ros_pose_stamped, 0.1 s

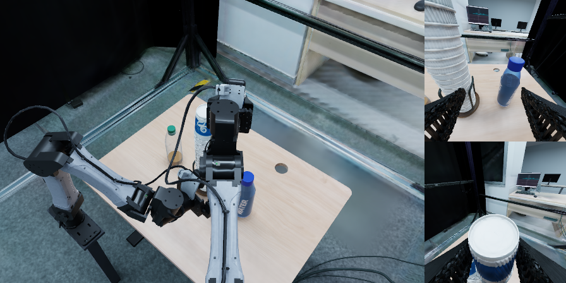R 411 -3 455, 86 50 -13, 51 -86 2, 60. L 311 -18 189, 97 -14 -20, -13 -99 8, 93. Camera -97 -363 1026, 49 41 -77, 65 -76 1
right_pose: {position: {x: 0.4107, y: -0.0035, z: 0.4549}, orientation: {x: -0.723, y: -0.202, z: -0.639, w: 0.167}}
right_gripper: {position: 0.0598}
left_pose: {position: {x: 0.3109, y: -0.0179, z: 0.1895}, orientation: {x: 0.775, y: -0.023, z: 0.628, w: 0.073}}
left_gripper: {position: 0.0928}

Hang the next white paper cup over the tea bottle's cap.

right_pose: {position: {x: 0.4016, y: -0.0279, z: 0.4369}, orientation: {x: -0.710, y: -0.202, z: -0.650, w: 0.179}}
right_gripper: {position: 0.0573}
left_pose: {position: {x: 0.3032, y: 0.0180, z: 0.1996}, orientation: {x: 0.802, y: -0.079, z: 0.592, w: 0.028}}
left_gripper: {position: 0.0940}
